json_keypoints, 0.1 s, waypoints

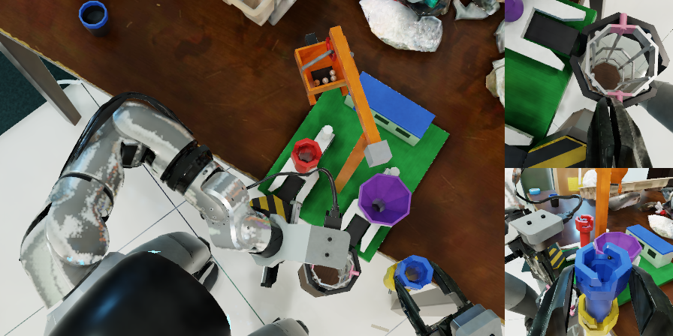R 262 -176 167, 32 94 -9, 95 -32 -2, 40. L 210 -56 42, 32 -50 -80, -86 -51 -2, 0. Camera 82 -61 987, 18 16 -97, 66 -75 0
{"right": {"points": [223.6, -289.1, 177.8, 233.3, -166.2, 168.1, 290.1, -185.4, 166.9]}, "left": {"points": [172.2, 3.9, 138.3, 201.9, -61.6, 41.6, 219.0, -51.3, 42.0]}}

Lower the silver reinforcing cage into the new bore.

{"right": {"points": [222.7, -289.4, 178.4, 251.9, -173.1, 168.1, 270.8, -179.5, 167.7]}, "left": {"points": [146.9, -12.3, 136.5, 181.0, -73.2, 38.5, 196.8, -61.0, 38.4]}}
